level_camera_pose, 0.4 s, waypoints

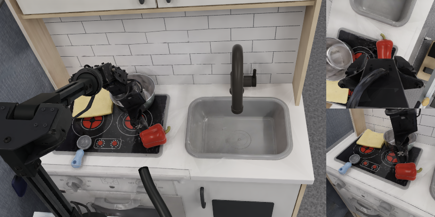R -143 631 508, 24 97 8, 20 3 -98, 56. Camera 794, -11 76 63, 99 15 0
R464658377524597508520503402056

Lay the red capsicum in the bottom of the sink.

R470670376526596505514502401056
